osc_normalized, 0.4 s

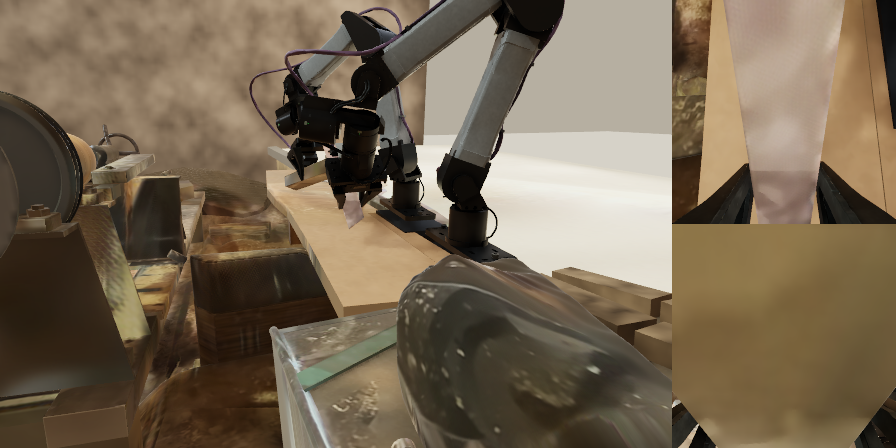R 185 -299 107, -5 41 -91, -99 -16 -2, 74. L 165 -5 94, -4 -58 -82, -100 0 5, 37. Camera 356 782 263, -19 -95 -25, -98 20 -1

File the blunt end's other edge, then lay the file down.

[-0.003, 0.001, 0.003, 0.004, 0.002, 0.003, 0.25, -0.012, -0.426, 0.297, 0.011, -0.013, -0.001, 0.25]
